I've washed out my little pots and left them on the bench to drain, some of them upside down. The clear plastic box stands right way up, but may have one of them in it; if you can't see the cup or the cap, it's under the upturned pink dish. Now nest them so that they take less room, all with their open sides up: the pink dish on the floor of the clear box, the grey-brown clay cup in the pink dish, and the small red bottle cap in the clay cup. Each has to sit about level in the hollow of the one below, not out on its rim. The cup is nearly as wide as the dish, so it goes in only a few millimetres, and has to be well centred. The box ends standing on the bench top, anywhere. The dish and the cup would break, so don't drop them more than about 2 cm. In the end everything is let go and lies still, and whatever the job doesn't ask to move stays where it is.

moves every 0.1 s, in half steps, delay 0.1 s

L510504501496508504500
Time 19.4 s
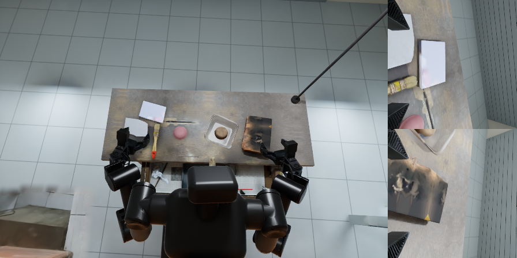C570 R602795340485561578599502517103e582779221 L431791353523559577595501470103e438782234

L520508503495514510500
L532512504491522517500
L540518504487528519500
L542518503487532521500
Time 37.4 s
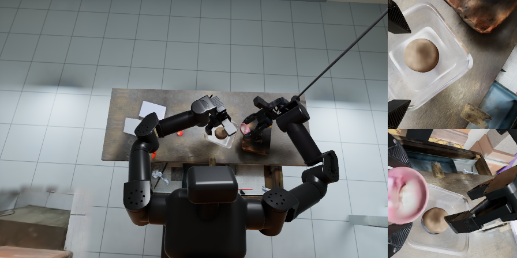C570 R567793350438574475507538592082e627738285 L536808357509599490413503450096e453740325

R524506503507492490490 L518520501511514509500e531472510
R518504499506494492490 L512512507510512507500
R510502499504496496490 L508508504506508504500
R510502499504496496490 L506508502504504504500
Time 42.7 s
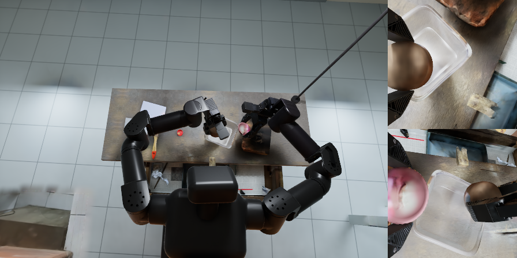C570 R566799353461590480497520598082e627732290 L530802355516598494410512459074e440736325

R451518511515484481490 L434478496493492476490
R450514507513484485490 L434480502495490480490
R454516505511484483490 L434482500495490482490
R452518509513484481490 L430478496493492478490
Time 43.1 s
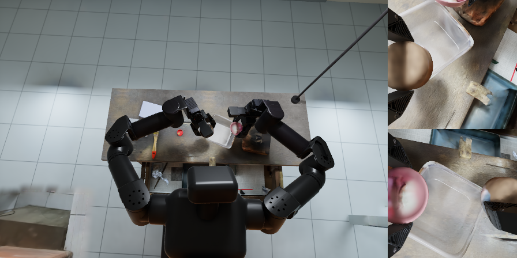C570 R558803355475596486489512599082e622733296 L518799353531594490415523453074e423738318

R452516505511486483490 L432482502495492480490
R458514506511486485490 L436484504495490482490
R462512508511486485490 L444484499495492484490
R464512506509488487490 L446486503497492488490
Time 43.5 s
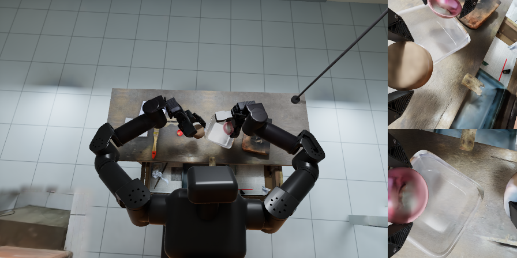C570 R550806357488599493480505598082e615734302 L507796351545588486421532448074e409737310

R470510504505492490490 L458488503499494490490
R482506501504494494490 L472490504500496492490
R486504503504496494490 L476490503500496494490
R488504503504496494490 L478490505500496494490
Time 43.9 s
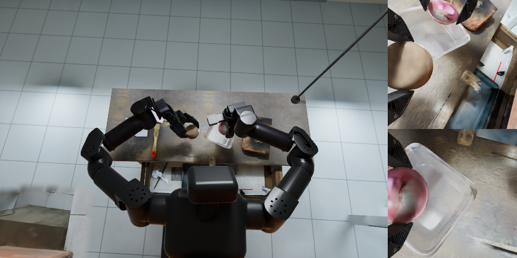C570 R545808358495600497475502597082e610734306 L500794350552584485425536445074e403736304

R484504501504496496490 L478492507
R490504503502496496490 L480492507500498496490
R490504501502496496490e489488513 L484492507
R490502503 L483494509502496496490
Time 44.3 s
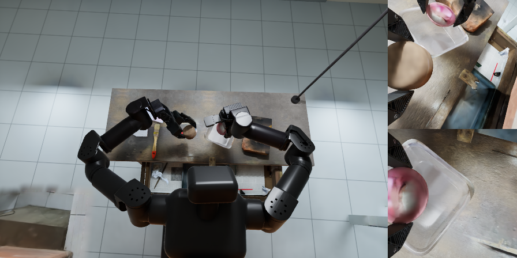C570 R543809358498600499473501596082e608734308 L497793350554582484427538443074e401736302

R492500502502498496490 L486492507
R492502502504498496490 L482494507502498498490
R494502500 L488492507
R496500498 L492494508
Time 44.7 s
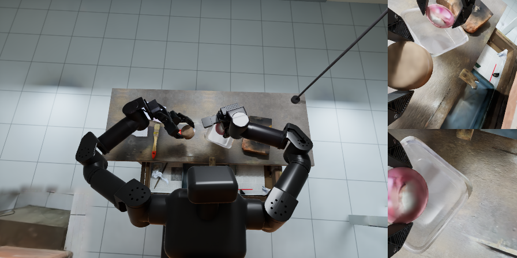C570 R542809359500600501471499596082e606733309 L495793349557581484428539443074e399735300

L496494508
L496494508
L496494508
L496494508
L498496506
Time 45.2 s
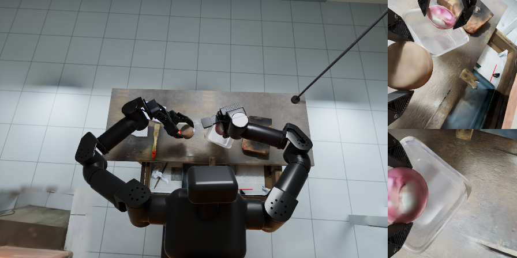C570 R542809358500600501471499596082e606733309 L494792350557581485428539443074e399735300

L498498504
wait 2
R504530498498492500490
R506552496498486500490
R510550491498490500490
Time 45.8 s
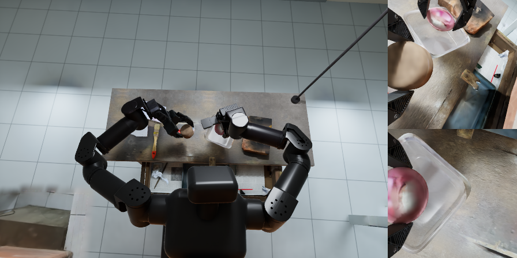C570 R541812359500600501467499595082e606733309 L494792350557581485428540443074e399735300

R508540494
R504536498
R504536496
R500530496
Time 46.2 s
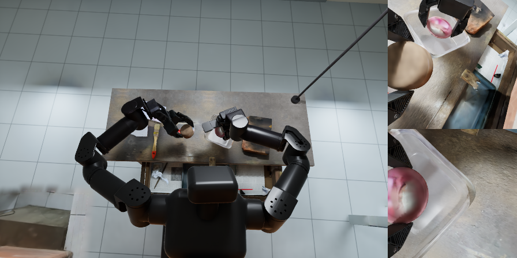C570 R542820358500600501465499594082e606737308 L494792350557581485428540443074e399735300

R502524498
R500520498
R500514498
R500514496
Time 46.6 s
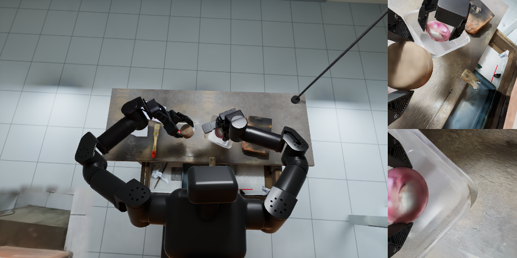C570 R542824358500600501465499594082e606738307 L494792350557581485428540443074e399735300

R500514498
R502514498
R500512498
R500508498
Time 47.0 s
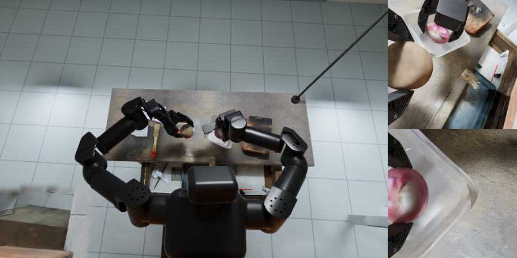C570 R542826358500600501465499594082e605739307 L494792350557581485428540443074e399735300

R500506498
R500504500500500500514
R500504500500500500511
R500502498500500500509
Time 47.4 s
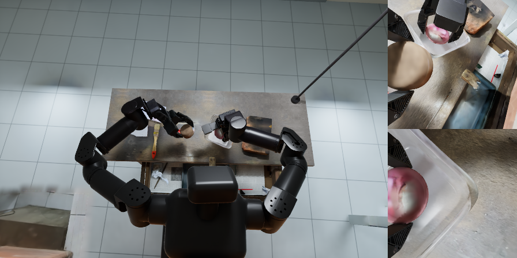C570 R542827358500600501465499594086e605740307 L494792350557581485428540443074e399735300

hold
hold
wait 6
R500472500 L506498500496496504490
R500444500 L512494499492494508490
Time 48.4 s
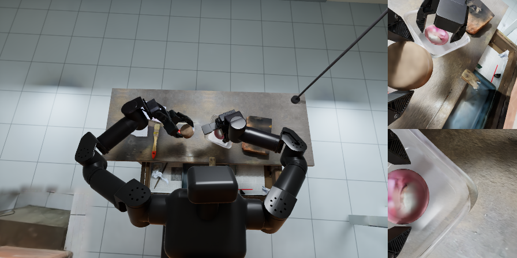C570 R542826357500600500465500594092e605739307 L494792351556582485429539442074e399735300

R496422504496504506500 L524490495491496511490
R494420502493508510500 L528490492489496515490
R494434506495510510500 L526490492491498511490
R490450503489514517500 L532488494491498511490
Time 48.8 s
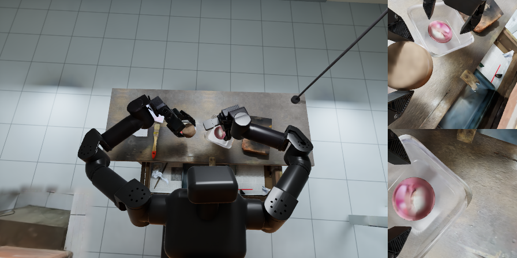C570 R542813357496600497468502595092e608735307 L497791351549585482429528436074e402735304

R488458497481520523500 L532490494487494515490
R492464498479522525500 L546482491484492505490
R490468497481522525500 L550480493484488497490
R490474497481524525500 L540484496487488489490
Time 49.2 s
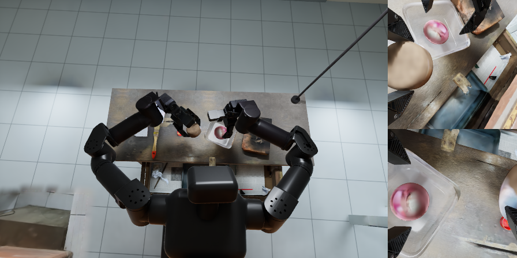C570 R539805356479597486480510597092e610735306 L503788350545586476432517429074e407735309

R488476497479524525500 L534484498493490480490
R490478497479522525500 L524494497495490476490
R490478497480522527500 L518498497495490476490
R490480497480524527500 L514500495495492476490
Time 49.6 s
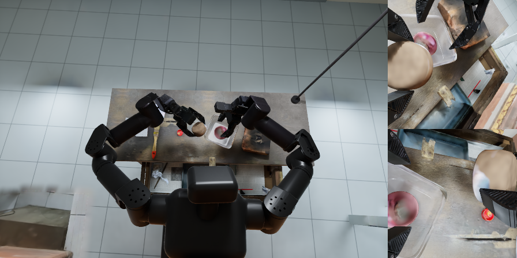C570 R537800354459588477492522597092e612738303 L510785350559578476440522423074e407737308

R492480496479524525500 L514498495495492476490e490532475
R492480494479524525500 L512500495495492476490e490532473
R490480497479524525500 L512502495496494474490
R490480495479522525500 L510504495497494476490
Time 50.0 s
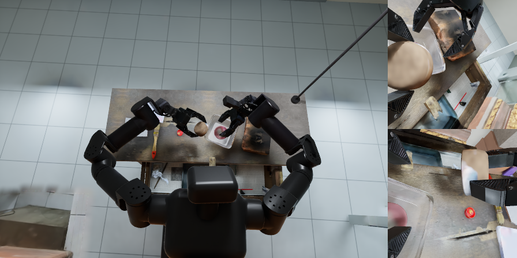C570 R534796353440575473503536593092e614742299 L513783350572566478448531420074e405742303

R490478495479522525500 L510502495497492476490
R492478496479524525500 L510500495497492476490
R492480496479524525500 L508502496497494476490
R492480496479522525500e498538470 L508502496499494476490
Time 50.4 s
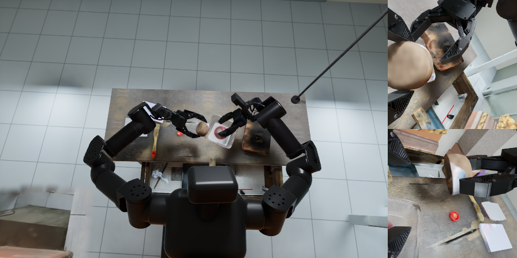C570 R532791352423559474510550586092e615747295 L515782350584552482458538418074e403745299

R492480494480522527500e496540468 L510502497498492474490
R486478493480522529500 L510502495496492474490
R490480495477524525500 L510502495497494476490
R490478495477522525500 L512500495497494476490
